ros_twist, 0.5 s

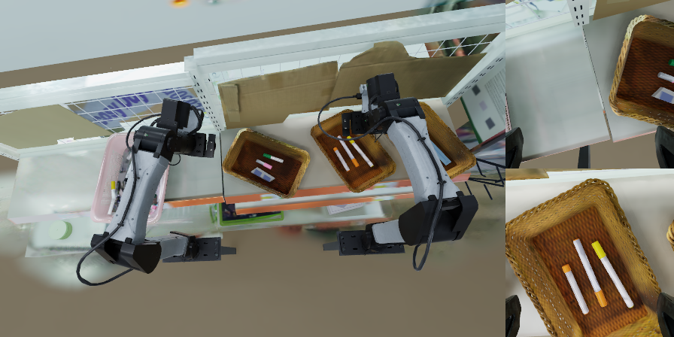R 348 -285 187, 35 1 -94, -1 -100 -1, 98. L 306 226 234, 36 -8 -93, -20 -98 1, 98. Camera -24 -4 957, 31 8 -95, -4 -99 -10

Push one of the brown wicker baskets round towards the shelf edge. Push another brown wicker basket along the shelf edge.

right_twist: {linear: {x: 0.049, y: 0.046, z: -0.089}, angular: {x: 0.00, y: 0.10, z: 0.00}}
right_gripper: {position: 0.098}
left_twist: {linear: {x: 0.031, y: -0.099, z: -0.066}, angular: {x: 0.02, y: 0.08, z: -0.17}}
left_gripper: {position: 0.098}
